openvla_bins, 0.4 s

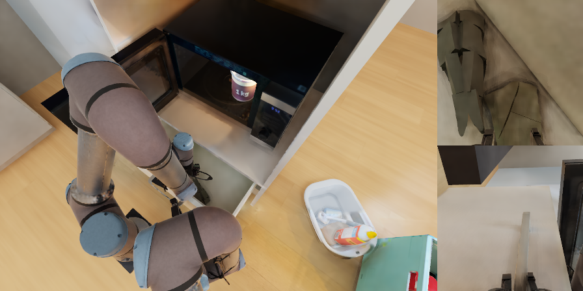R -179 231 821, -36 -74 56, -5 -59 -81, 16. L -166 158 1034, -10 57 82, -97 14 -21, 37. Camera 1094, 0 -47 -88

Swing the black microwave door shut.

128 128 128 128 128 128 0 134 93 78 148 140 121 106
